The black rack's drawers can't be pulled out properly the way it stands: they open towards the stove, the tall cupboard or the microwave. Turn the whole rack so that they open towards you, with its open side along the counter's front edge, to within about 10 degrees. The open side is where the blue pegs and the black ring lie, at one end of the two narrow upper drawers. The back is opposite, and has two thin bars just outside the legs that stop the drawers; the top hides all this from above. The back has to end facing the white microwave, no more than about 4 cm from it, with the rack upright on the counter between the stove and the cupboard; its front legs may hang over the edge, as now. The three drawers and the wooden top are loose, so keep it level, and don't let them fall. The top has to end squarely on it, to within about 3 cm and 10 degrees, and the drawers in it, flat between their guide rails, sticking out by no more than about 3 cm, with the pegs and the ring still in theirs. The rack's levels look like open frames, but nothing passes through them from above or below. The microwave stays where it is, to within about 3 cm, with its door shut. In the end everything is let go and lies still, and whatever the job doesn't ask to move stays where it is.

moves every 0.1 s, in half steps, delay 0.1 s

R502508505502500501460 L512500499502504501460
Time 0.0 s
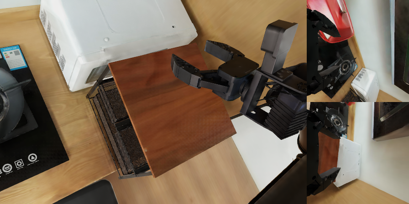C557 R566604329456558568584501554103e662603266 L418640264502559581600498499103e490632184

R503518511501500503460 L525500500503508499460
R505524512499500502460 L533504497503510499460e507494461
R507522513501500503462 L531504496503510499461e504490450
R505522512501500503477 L530510491500510500476
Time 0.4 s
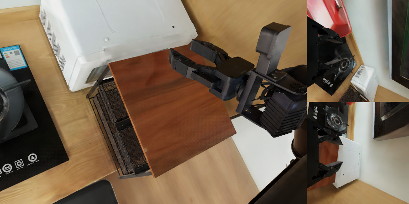C557 R567608331454557568583501555057e659608262 L424639265507556582600498492055e492632181

R507522513500502504487 L531508493500510500486
R505522512500500504495 L531506496501508498495e505488460
R504518509 L524504497503506499500e498484452
R511516506 L525508491500508500500
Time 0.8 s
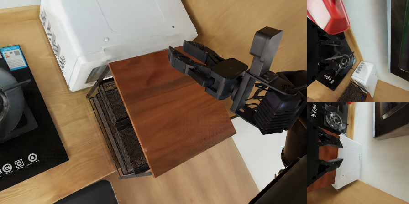C557 R568612333453556568583502555044e655614256 L429639265512554583599499487041e493630175

R519516503500498500500 L530508491500510500500
R521516502 L532506494501510498500
R521512502501500503500e513494457 L532506494501508498500e501482455
R520514501501498503500e522486453 L531504496503508499500e498478449
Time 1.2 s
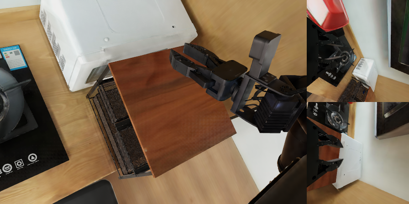C557 R571615334451554568582503557044e654616250 L435639265518551584598498480041e494628170

R524520497500498500500 L533510488500510500500
R522518498499498502500 L533508493501510498500
R519514499e522480466 L530506495501508498500e502486471
R520510497498498499500e535468469 L529504497501508498500e497482467
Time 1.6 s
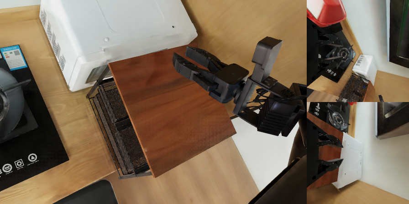C557 R575618334449553567581504558044e656614242 L441640264523550584597499474041e495626164

R523512490499496497500 L530508491500510500500
R527506492500496500500 L531506493502510501500
R526506489e519476460 L532508494501508498500
R527506492498498499500e521472464 L534506495502508496500e499480468
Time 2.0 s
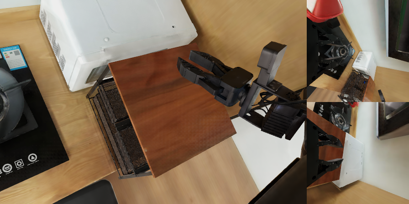C557 R579619333447554565579505561044e660610235 L446640263528549583595499468041e495623159

R526510489 L534504495504510497500e495476463
R526506493501496498500 L532510490498510499500
R523506492 L529510493499508497500
R522506489498498499500 L530506495503508499500
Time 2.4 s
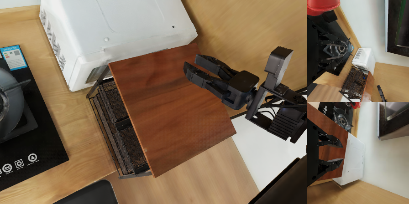C557 R583620331445554564577504563044e663605228 L452640263534547582592499462041e495620155

R522504489e514470469 L531506493503508499500e496480473
R525502491500498500500e516466465 L533508493502508496500e490476468
R527506487499496497500 L532512490499510497500
R527506487498496499500 L531510492499510497500
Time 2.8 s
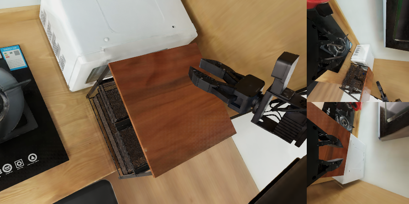C557 R588621329443555562575504566044e665600221 L458640263539544581590500456041e495618151

R526502489 L531506493501510498500
R528504490498498499500 L532506494502508496500e495482479
R525504491e510468473 L530506495502506496500e492478476
R525504491499498497500e508466472 L528510490499508497500
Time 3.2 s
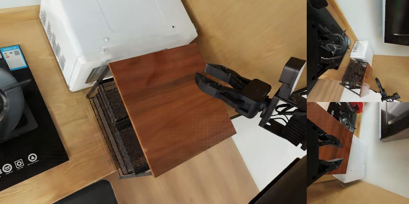C557 R592620326441554560574505568044e665596215 L464640262544542579587500451041e495616149

R525506486 L530508491499508497500
R526502489500498500500 L531508492501508498500
R526502489 L532506494501510498500
R526504489498498499500e502466474 L532506494502508496500e491482482
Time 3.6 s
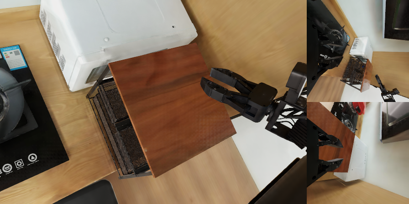C557 R596621324440555558572504570044e666591210 L470641261550540577584499446041e495614147

R524502488e505464478 L532506494502508496500e490480481
R527504487499496497500 L532512490499510497500
R526504489 L529506493501508498500
R523502490498498499500 L529506493501506498500
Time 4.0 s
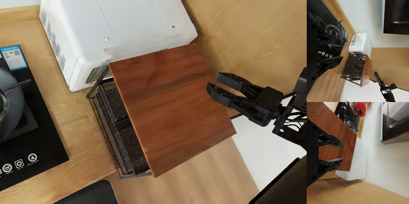C557 R600621321439555557570504572044e665586205 L476641261554538575581500441041e494612145

R524502488 L531506493501508498500
R526502489500498500500 L534504495502508496500e492488489
R525502486e498466478 L532504494502508496500e491486486
R526502489500498500500e501464480 L532510490499508497500
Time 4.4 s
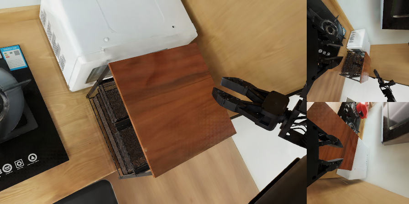C557 R604620319437555555568504573044e664582201 L482641260559536573578500437041e494611144

R528504485 L531508493499508497500
R527504487499498497500 L532506494501508498500
R523502490 L530504495501508498500
R522502489500498500500 L531504493502508496500
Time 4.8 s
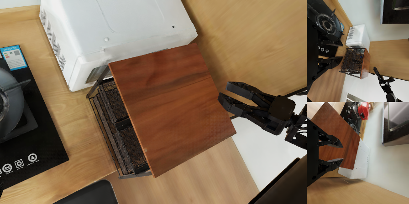C557 R608621316436555553566504575044e663577198 L488642260563534570574500433041e494610143

R524500488500496500500e499470486 L531504493502508496500
R525502486e500466487 L531506493499506497500e496490491
R526506484498498499500 L531506493501506498500e496490491
R525504486500498500500 L533504493502508496500
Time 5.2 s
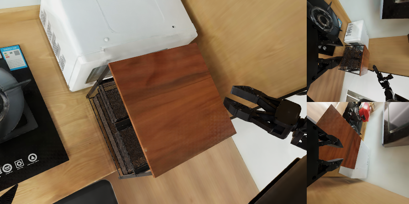C557 R612621313434555552564504577044e663573195 L494642259567532567571500429041e494610143

R525502486501498498500 L532506494500508496500
R524502485500498500500e498474490 L532506494501508498500
R522502489500498500500e503470495 L528504494501506498500
R524506485 L528504494501506498500
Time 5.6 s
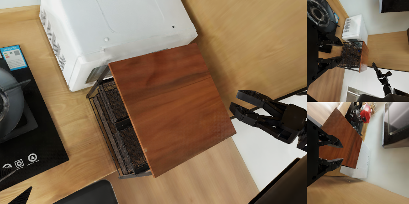C557 R617620311433555551562504578044e661570193 L499643259571530564567500426041e494610142

R522506484500496500500 L532504494501506498500
R524506485 L534504495502508496500
R523504487500498500500 L532504494502508496500
R522504484e502476496 L530504495500506496500
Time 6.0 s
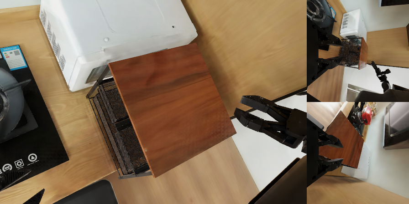C557 R621621308432554549560503580044e661568192 L506643258574528561563500423041e495610142

R524504485500498500500e503472499 L530502498502506496500
R525508484499496502500 L530502498501506498500
R521506486 L528502499501506498500
R520506488500498500500 L528502499501506498500
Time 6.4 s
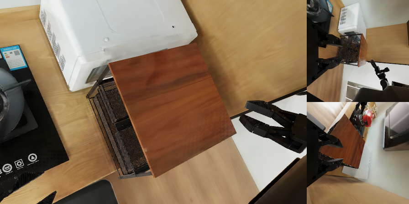C557 R625622305430554548558503581044e661565191 L511644257577527558560499420041e495610143

R520506488502498501500e502482501 L530502500504506497500
R521506486e504480502 L530500500504506497500
R523510483499498502500 L530502500501506498500e493500501
R522508484501496503500 L530500500501506498500e492500503
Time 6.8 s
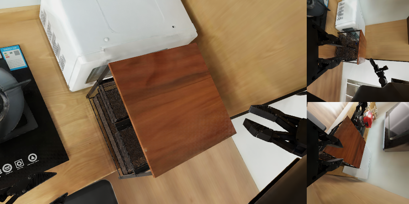C557 R628622302429552547556503583044e660563191 L517645257580525555557499418041e496611143

R523508487 L530500498503508499500
R521508486502498501500e504486505 L531500501504506497500
R518506487e508480506 L527502501502506496500
R519512485499498502500 L527502501
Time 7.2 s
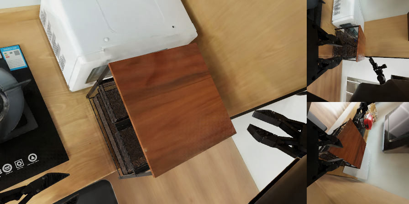C557 R632623299427551546555502584044e660563191 L523645256583522552553499415041e495611143

R517512484501498503500 L529502502501504498500
R518514487503498504500 L530498502504506497500
R518514487503498504500e507500508 L529500502504506497500
R520514488503498504500e511494510 L529502502501506498500
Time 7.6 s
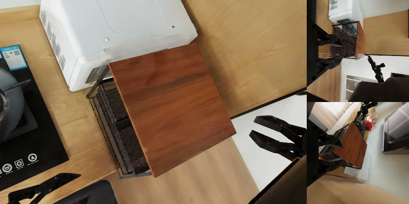C557 R636625297425548546553502585044e661563191 L529645256585521549550500413041e496612144

R519514485501498503500 L530502502501506498500
R519514485502498505500 L530500502
R515512488 L526500502502504496500
R513516493503500504500e507506508 L526498502
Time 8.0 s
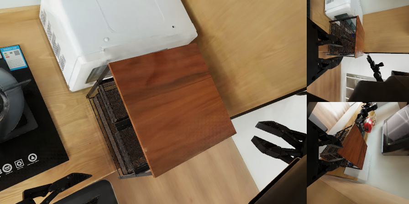C557 R639628294423546545551502586044e662565193 L535646256587520546547499412041e497613145

R511518492504498505500e510508512 L528500503503504499500
R510524489503498506500 L529500504503504499500e495506506
R510522489503500506500 L529500504502504496500
R511522492503500506500 L530502502501506498500
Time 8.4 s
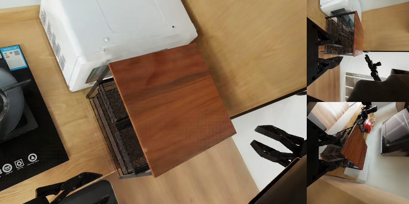C557 R641632292421541545550501587044e663568194 L541646256588518544545500411041e497614146

R511522492503500506500 L529502504
R510520494503500506500e507516513 L529500504501504498500
R508518493504500505500e509512514 L528498503502504496500
R505522494503500504500 L522500505
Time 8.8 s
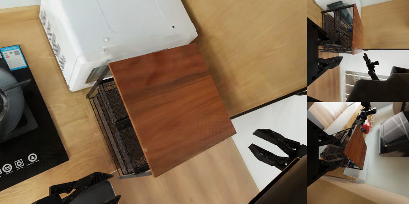C557 R643635290419537546550501587044e663573196 L547646256590517541542499409041e498615147

R502520496502500505500 L520500504501502498500
R500518500503500506500 L520500504e492506507
R500516500504500505500 L518502505503502499500e489506508
R500514500 L517502502
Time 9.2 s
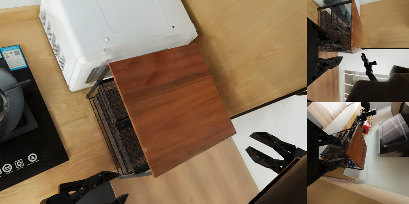C557 R644639289418533547550500587044e663577197 L551646257590515540541500409041e498616148

R500512500503500504500e504508509 L513502505
R500512500 L513500505500502500500
R501514498501500503500 L512500504
R501510498 L512500504
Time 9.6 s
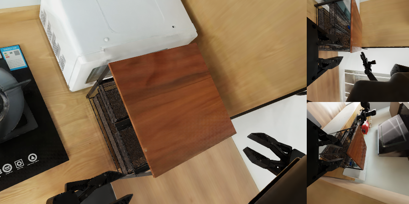C557 R644641289417531547550500587044e663579199 L553647257591516539539500408041e498616149

R500508500501502503500 L510500503
R500508500 L509498505501502498500e490504506
R501508498501500503500 L507500504e488504505
R501506498 L506502501
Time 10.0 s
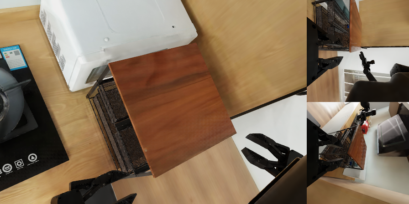C557 R644643289417529548550500587044e663581199 L555646258591515538539500408041e497617149

R500506500502500501500 L508502502
R500506500504500502500 L507500504
R498508499 L507500504
R500506500e505500507 L507500504
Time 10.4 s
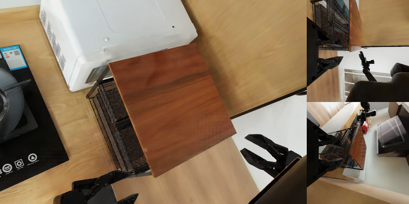C557 R644644289417528548550500587044e663583200 L557647258591515538538500408041e497617150

R501506498501500503500e507498508 L507500504
R501508498 L507500504501502498500
R499508497 L507500504
R500506500 L507500504
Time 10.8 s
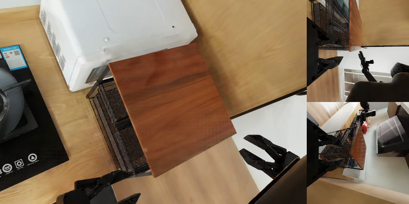C557 R644645289417527548550500587044e663584201 L558647258592514537538500407041e497618150

R501506498501500503500 L505500503
R498504499 Le490500502
Le488500501
hold
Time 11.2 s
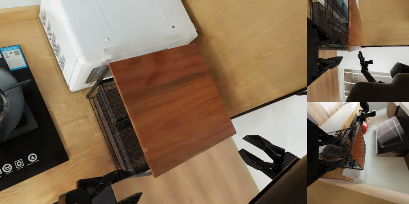C557 R644645289416526548550500587044e663585201 L559647258592514537538500407041e497618151

hold
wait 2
R492504507500502500495 L508502506
R483510511501502498495 L517506511
R475510514 L522506514
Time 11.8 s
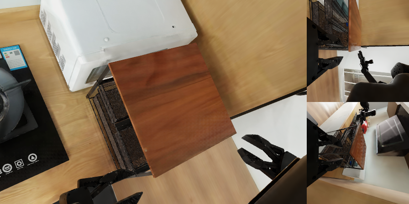C557 R642647290417526549551499586040e663585201 L560648259592514537538500407041e497619152

R475508516 L523506517
R475508516 L523506517
R476508515 L519506515
R476506515 L520504513e493508512
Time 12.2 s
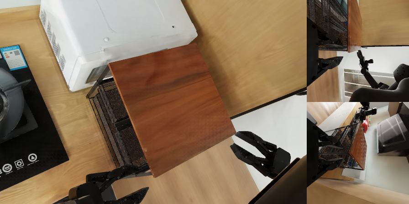C557 R638649293417526550551499586040e662587202 L565649262592514537538500407041e499621154

R477506513 L521502511e490506511
R477504513 L520502506
R478504511 L517504507
R481502510 L516502508
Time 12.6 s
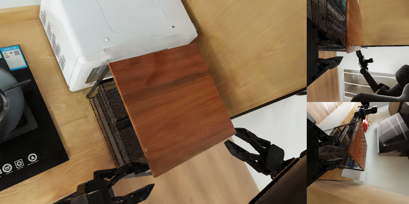C557 R634650296417526550551499586040e662588202 L569650264592514537538500407041e498622156

R484502509 L514500507
R485502508 L512500507e487504507
R486502506 L511502506e485504508
R487502507 L511504501
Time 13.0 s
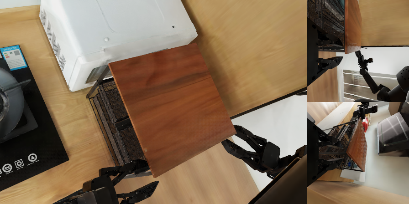C557 R631651297417526550551499586040e662589203 L571650265592514537538500407041e499623158

R487502507 L510502503
R488502505 L509502505
R491502504 L507502504
R491502504 L507500504e488502505
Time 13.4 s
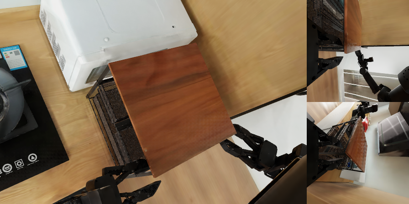C557 R629651298417526550551499586040e662589203 L573650265592514537538500407041e498624159

R491500504 L507500504e486502506
R494494503498500499477 L503496499502500501475
R497490501498500499477 L500490500500500500475
R500484500500498500483 L500484500500500500482
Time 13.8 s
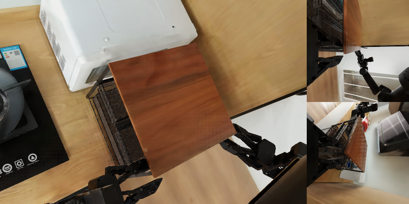C557 R628651299417526549551500586022e662589203 L574650266592514538538500408022e497624159

R502482501500498500494 L501482498500500500494
R500486500500498500482 L500488496500500500482
R500492500500500500482 L500492496501500498482
R499494502500500500489 L500492500501500498489
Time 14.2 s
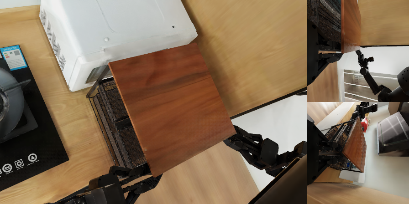C557 R628649299417527549551500586011e663587202 L574648266592515537538500407007e496624159

R500496500502500501490 L501494498501500498493
R500496500502500501490 L503494499501500498493
R502496501 L503494499501500498493
R502496501 L503494499
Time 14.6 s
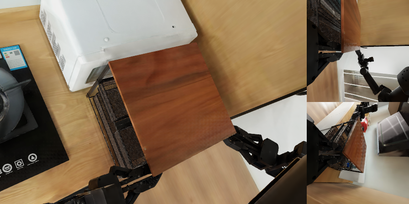C557 R628649299417526549551500586011e663587202 L573648266592514537538501407007e496623159

R502496501 L501494498
L501496498
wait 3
R498494490 L496494498
R499488481498502499490 L491488495498500499493
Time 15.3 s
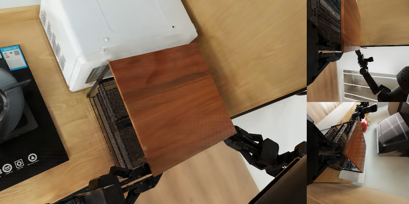C557 R628648298417526549551500586011e662586201 L573647266592514538538500407007e496623158

R498486474 L488486496
R497486471499500497490 L488488498498498499494
R497492480 L489492499
R497490480499500497490 L489492499
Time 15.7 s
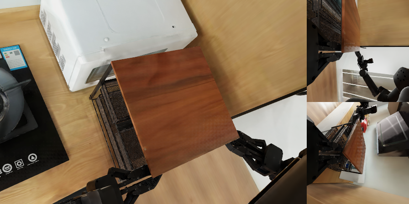C557 R628646293418527550552501585011e662582198 L572645265592513538538498408006e496622157

R494486477e506466489 L488488498499500502494
R496484473e507460490 L487486500
R494484472498498499490 L483488502500498500494
R495488479 L486492504
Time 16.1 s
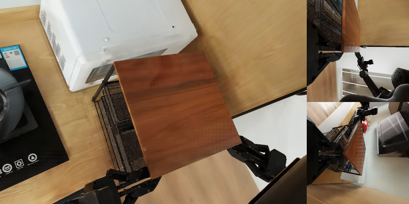C557 R628644289418529550553502585011e662577196 L570643263592513537538496407007e495621156

R493492478 L486496504
R491494475500500500490 L483498507
R489496469 L478500507
R487496468e501474494 L478500507
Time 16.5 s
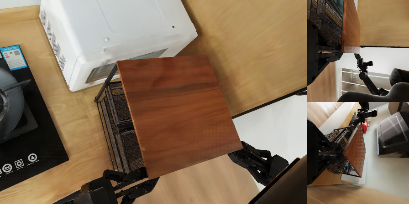C557 R627643284419530550553502585011e661573193 L568642263592513537538495407008e494621155

R487496468502500501490e504472497 L478502507
R488498467 L480502508501496503493
R489500465500500500490 L481502506
R492498473 L484502505
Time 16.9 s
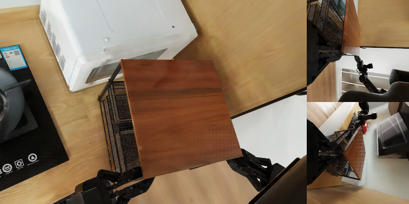C557 R626643279419529551554502584011e661569192 L565642263592513537538495408008e493620155

R488496476e506476501 L482502509
R484494474e507472504 L480502512
R483496468500500500490 L479504514
R481498467 L478504516
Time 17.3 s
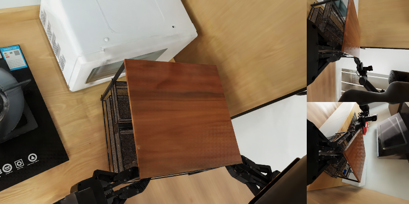C557 R624643274420530552555502583011e660566191 L563642263592513538538495408009e492620154

R480496469 L476504515
R480496469e505480503 L476504515
R480496469502500501490e508476506 L478504516503496504492
R483496473 L481504515
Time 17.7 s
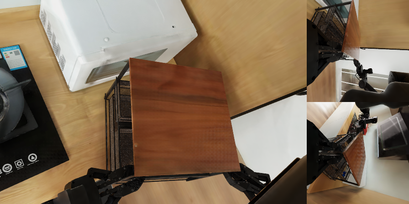C557 R622643269421530554557501582011e659564189 L560642264592513538539495408009e491620155

R480496474 L479504518
R475496475 L477504522
R471494473e502484501 L475504525
R471494473502500501490e506482505 L477504526
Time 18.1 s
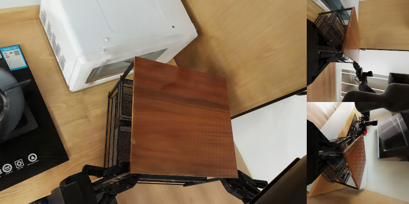C557 R619643265422530554558502582011e658562188 L557642266591512539539495408010e490621156

R470494471 L477504526
R470494471 L477504526501496503491
R471492473502500501490 L478504525
R474492480e504488505 L481506519
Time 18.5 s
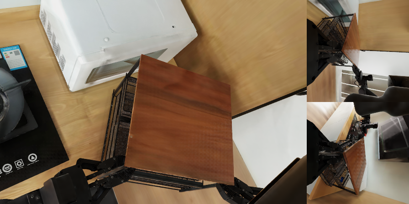C557 R615643260422531555558502581010e658559188 L554642269591512539540495409010e489622159

R473492483e512488511 L480508526
R468494483 L481508533
R463494480501498503490 L478508538
R464492483 L479508536
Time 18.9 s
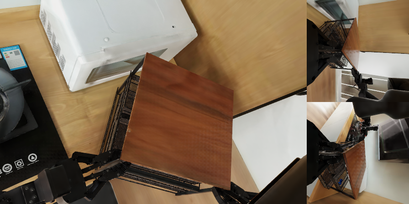C557 R611643257423531556559501581010e658558188 L551642274591512540540496409011e488624162

R464492483e503492504 L480508534500496504490
R464492483501500503491e510490507 L480510534
R463492480 L480510534
R468490483 L482510529
